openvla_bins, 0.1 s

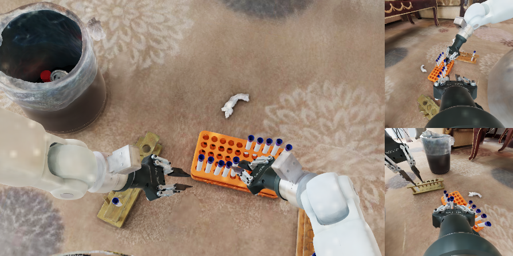R 100 90 1138, -53 -14 83, 65 -70 30, 12. L -11 116 1041, 69 16 71, 17 91 -37, 24. Camera 1212, 0 -38 -92

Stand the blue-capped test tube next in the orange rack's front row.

128 128 129 130 124 129 0 128 128 128 128 128 128 64
